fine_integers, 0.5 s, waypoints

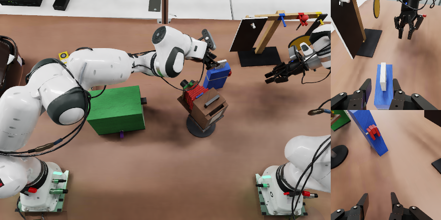R 493 -528 115, -5 71 -71, 92 -25 -31, 42. L 497 -232 248, 21 -72 -67, -96 -27 0, 40. Camera -151 -7 1105, 42 0 -91, 2 -100 1
49334,-52841,11453,-20015,-13535,-5028,4191,49682,-23179,24775,19878,-15034,8939,3964

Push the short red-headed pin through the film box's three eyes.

48368,-54675,11775,-20763,-13334,-4303,4179,49559,-23087,24782,19853,-15031,8847,3991
